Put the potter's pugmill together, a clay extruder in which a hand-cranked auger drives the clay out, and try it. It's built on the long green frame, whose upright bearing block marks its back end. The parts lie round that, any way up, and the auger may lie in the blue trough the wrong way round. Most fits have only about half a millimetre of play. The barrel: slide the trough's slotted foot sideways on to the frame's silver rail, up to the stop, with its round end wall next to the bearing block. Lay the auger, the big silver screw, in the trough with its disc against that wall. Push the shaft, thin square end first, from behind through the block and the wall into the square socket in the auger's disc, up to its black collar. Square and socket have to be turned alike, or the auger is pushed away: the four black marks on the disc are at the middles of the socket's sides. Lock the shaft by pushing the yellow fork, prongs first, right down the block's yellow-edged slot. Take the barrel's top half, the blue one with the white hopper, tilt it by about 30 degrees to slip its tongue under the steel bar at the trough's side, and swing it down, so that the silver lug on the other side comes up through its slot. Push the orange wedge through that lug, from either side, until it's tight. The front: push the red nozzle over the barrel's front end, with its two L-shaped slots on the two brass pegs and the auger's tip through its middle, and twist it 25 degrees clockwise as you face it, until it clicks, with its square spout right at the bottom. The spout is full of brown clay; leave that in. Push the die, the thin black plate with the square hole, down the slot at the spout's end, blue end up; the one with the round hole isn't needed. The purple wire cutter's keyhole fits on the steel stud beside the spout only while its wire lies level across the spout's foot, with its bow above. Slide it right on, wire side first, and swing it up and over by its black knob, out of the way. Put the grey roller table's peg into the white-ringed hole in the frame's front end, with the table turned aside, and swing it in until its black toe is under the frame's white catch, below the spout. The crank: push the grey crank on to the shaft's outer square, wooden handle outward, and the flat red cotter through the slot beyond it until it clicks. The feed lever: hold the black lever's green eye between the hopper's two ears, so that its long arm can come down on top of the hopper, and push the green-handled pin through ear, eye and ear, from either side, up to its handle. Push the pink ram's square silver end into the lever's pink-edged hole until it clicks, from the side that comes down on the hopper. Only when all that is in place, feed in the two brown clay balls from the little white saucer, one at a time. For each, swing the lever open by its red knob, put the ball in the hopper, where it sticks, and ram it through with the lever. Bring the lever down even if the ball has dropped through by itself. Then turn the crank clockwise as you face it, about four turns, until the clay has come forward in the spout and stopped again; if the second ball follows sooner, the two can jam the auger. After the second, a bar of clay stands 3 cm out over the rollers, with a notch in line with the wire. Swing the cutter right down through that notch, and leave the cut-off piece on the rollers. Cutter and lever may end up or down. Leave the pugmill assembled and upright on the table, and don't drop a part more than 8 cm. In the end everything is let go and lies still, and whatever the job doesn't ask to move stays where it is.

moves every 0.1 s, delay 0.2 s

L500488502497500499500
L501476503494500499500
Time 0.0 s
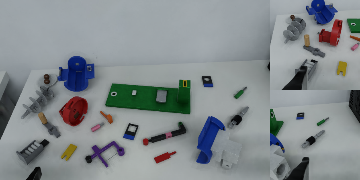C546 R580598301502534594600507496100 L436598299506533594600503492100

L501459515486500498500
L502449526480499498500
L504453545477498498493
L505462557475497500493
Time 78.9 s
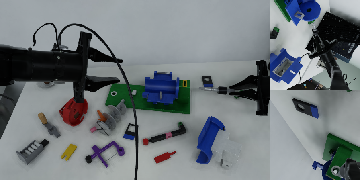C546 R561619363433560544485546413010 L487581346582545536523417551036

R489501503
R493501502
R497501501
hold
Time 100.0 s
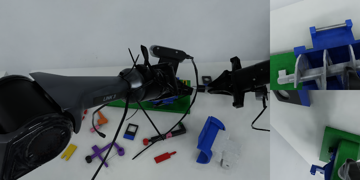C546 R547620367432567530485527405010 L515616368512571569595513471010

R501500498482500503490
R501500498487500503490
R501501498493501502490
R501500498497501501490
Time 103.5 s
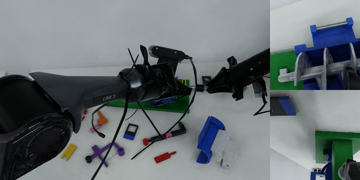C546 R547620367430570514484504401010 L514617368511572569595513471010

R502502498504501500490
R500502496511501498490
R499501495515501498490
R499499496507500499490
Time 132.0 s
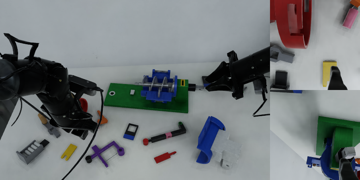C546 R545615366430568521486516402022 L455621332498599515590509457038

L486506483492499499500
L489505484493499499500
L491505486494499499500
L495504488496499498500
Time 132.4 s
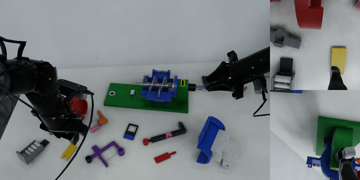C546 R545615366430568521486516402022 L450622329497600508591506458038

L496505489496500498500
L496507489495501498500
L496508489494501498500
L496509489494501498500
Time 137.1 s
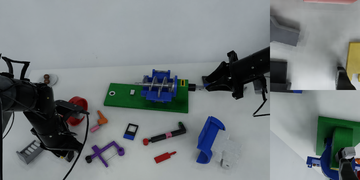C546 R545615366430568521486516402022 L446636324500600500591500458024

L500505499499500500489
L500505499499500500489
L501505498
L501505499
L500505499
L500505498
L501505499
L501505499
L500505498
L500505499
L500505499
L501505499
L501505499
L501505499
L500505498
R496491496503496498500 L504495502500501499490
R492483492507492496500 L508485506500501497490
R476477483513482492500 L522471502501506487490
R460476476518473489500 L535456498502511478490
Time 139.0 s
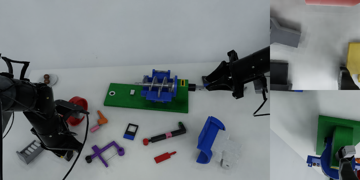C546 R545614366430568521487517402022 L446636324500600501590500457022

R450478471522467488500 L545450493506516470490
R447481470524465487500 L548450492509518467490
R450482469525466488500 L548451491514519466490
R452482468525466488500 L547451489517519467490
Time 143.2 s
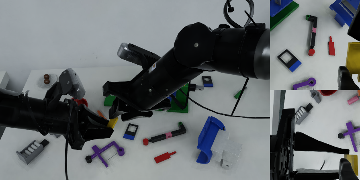C546 R484592324438578510578559520022 L481600320578560520539479411021

R499502496
R499502496
R500502497
R500502497
R500502498
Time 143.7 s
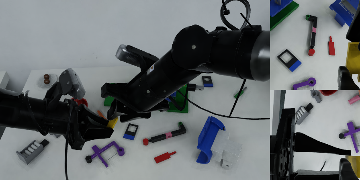C546 R484593323438578510578559520022 L481600320578560520539479411021

hold
hold
R500500499500500500478
R500500500500500500477
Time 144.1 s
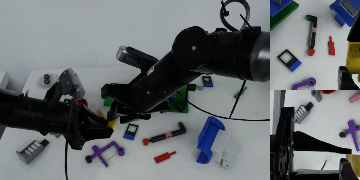C546 R484593323438578509578560519022 L481600320578560520539479411021

R500500500500500500490
hold
hold
hold
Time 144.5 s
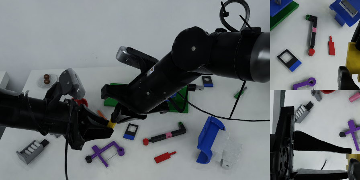C546 R484594323438578509578560519003 L481600320578560520539479411021

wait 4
L500500500500500500515
L500500500500500500515
L500500500500500500511
hold
hold
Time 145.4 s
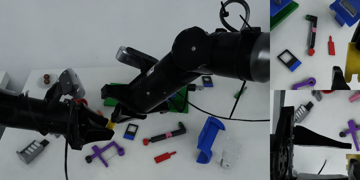C546 R484594323438578509578560519003 L481600320578560520539479411035

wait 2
L493495498
L486490497
L482486495
L481485493
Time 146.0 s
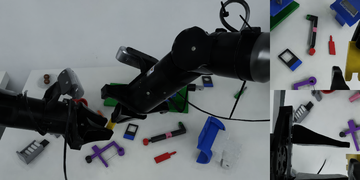C546 R484594323438578509578560519003 L480599320578560521540479411035

L487489494
L494494496
L499498498
hold
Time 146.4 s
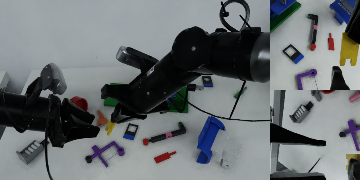C546 R484594323438578509578560519003 L474595319578560521540479411035

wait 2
R504492507501504500498 L495499500497494502500
R508484515502508500498 L490499501495487503500
R512475522504511500498 L479492499501474506500
R515467528506511500498 L469487496507464508500
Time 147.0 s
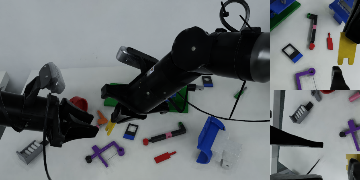C546 R484593323438578509578560517003 L474594319577560522542478412035

R518463530507511500498 L457476499512458504500
R519463528507510499498 L448468505515456499500
R522463527508509498498 L438469513514454495500
R524462527509509497498 L432472518512453493500
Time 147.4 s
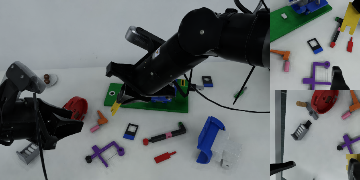C546 R487586331440578520580559510003 L464586318560560553572489431035

R532456532512510492498 L425485523507453493500
R540451536514510488498 L421495525503455494500
R551464540515511478498 L422510529498460500500
R558481541514512470498 L424521532495465505500
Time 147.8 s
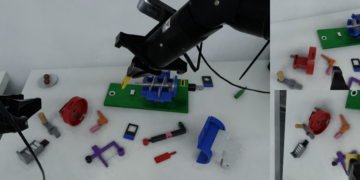C546 R494575341447578533584554507003 L443577323528549583596492472035

R556512541509513468498 L442531546494478517500
R551538541504514469498 L460534557494490527500
R544553539500514475498 L491536560492504536500
R530537527500510484498 L498525540497505526500
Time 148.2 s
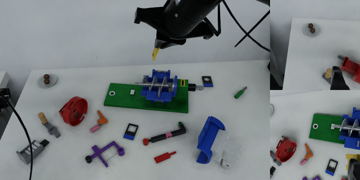C546 R510570353474583549596528503003 L422584335496554584600500504035

R529536525500509487498 L512525538498511528500
R528540525500508489498 L519521533501515526500
R531549529499509489498 L528519534502518526500
R524544524499507492498 L533513528503517522500
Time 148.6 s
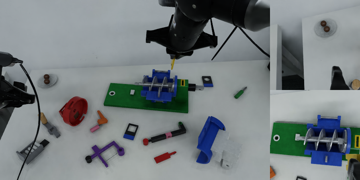C546 R519585362496587549599509492003 L423595349486558580595531494035

R517533518500504495498 L534510526504516520500
R509521511501502497498 L536508522505516518500
R505515507 L538507519505516516500
R504512505 L540506516506517516500
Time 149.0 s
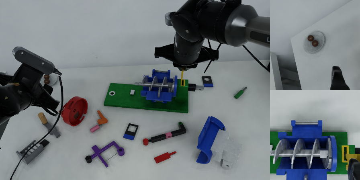C546 R526599368507588547599500484003 L434601357490555583582551475035

R504510504 L541506515506517515500
R504506504 L542505513507517514500
R504503504 L543505511507517514500
R504500503 L544504508508517513500
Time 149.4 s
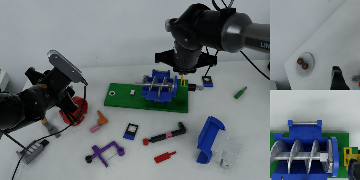C546 R526603369508588547599500484003 L447604362499552586567564463035

R504500503 L545505506508517512500
R504500503 L545505503508517512500
R504500503 L545505502508517511500
R503500503 L545504499508517511500
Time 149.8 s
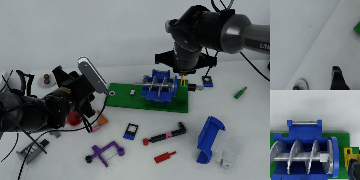C546 R526604369508588547599500484003 L461607364509548587550574454035

R502500502 L545504498509517510500
L546505495509517510500
L546505494509517510500
L546505492509517509500
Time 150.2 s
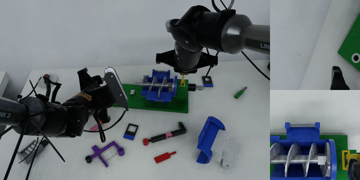C546 R527603370508587548599499484003 L475610363521545587532581451035

L545504491509517509500
L545504488510516508500
L544504485510516508500
L543504483510516507500
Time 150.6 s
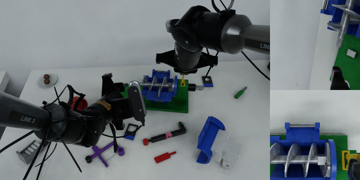C546 R527604370509587548599499484003 L489613360532542585515586451035

L543504483510516507500
L539503484509515506500
L536503485508514505500
L527501489507510503500
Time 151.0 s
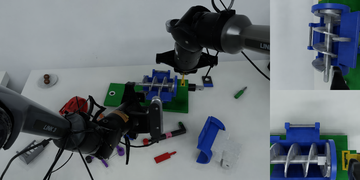C546 R527604370509587548599499484003 L502615354544540581499590457035

L520500492506508502500
L512498496505505500500
L508497498504503500500
L506497499503502499500
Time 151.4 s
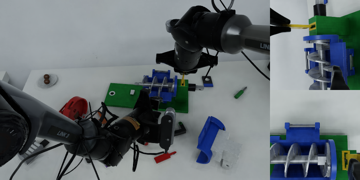C546 R527604370509587548599499484003 L510617351550538577490592461035

L505497500503501499500
L504498500
L504497500
L503498500
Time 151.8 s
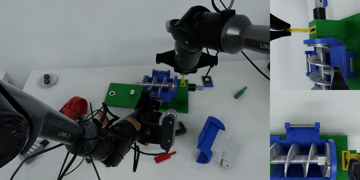C546 R527604370509587548599499484003 L511617351551538577490592462035

L502498500
hold
hold
hold
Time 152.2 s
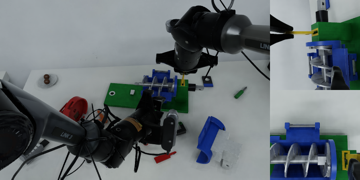C546 R527604370509587548599499484003 L512616351552536578490593464035

hold
R501502500501499500498
R501504500
R501505500
R501503500
R501502500
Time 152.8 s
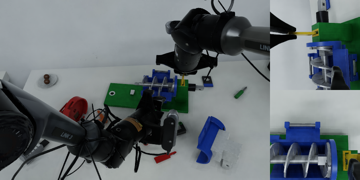C546 R527605370508587548599499485003 L512616351552536578490593464035

R501503500
R501502500
R501502500
R501502499
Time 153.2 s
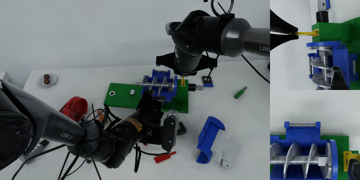C546 R527605370508587549599500485003 L512616351552536578490593464035

R501502499
R501502499
hold
hold
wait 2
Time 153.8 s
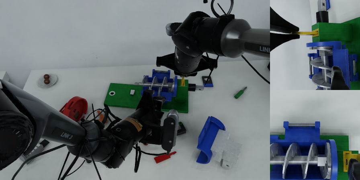C546 R527606370508587549599499485003 L512616351552536578490593464035

hold
R501501500
R501503500
R500505500
R500506500
R500505500
R500503500
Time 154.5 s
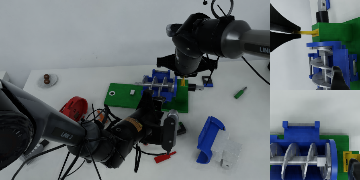C546 R527607370508587549599500485003 L512616351552536578490593464035

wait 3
R500504500
R500507500
R500508500499500501498
R500509500
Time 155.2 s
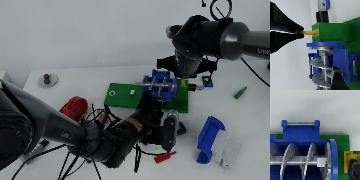C546 R527608370508587549599499485003 L512616351552536578490593464035

R500509500
R500509500498501501498
R500506500
R500503500
